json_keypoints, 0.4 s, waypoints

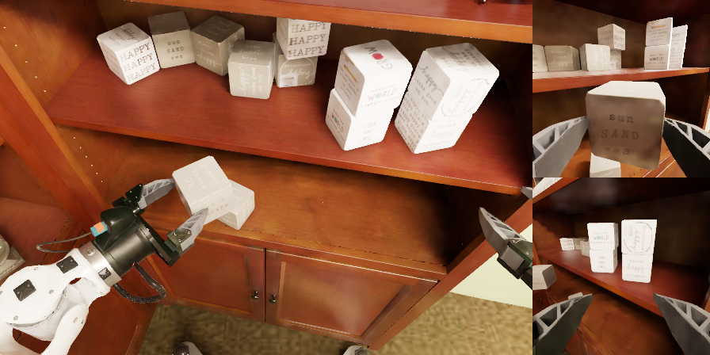R 321 -289 360, 87 46 -17, 46 -89 0, 83. L 399 153 255, 73 -69 -4, -69 -73 -1, 80. Camera 69 20 752, 60 1 -80, 1 -100 0
{"right": {"points": [216.5, -344.3, 380.3, 297.4, -244.0, 359.7, 345.0, -334.8, 359.4]}, "left": {"points": [311.8, 234.8, 259.8, 364.5, 116.0, 254.8, 433.4, 189.0, 255.8]}}

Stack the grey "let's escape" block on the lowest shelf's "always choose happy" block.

{"right": {"points": [216.6, -344.2, 380.2, 297.2, -243.4, 359.6, 345.4, -335.5, 359.3]}, "left": {"points": [370.3, 201.2, 156.4, 450.9, 104.2, 147.6, 492.9, 171.7, 148.1]}}
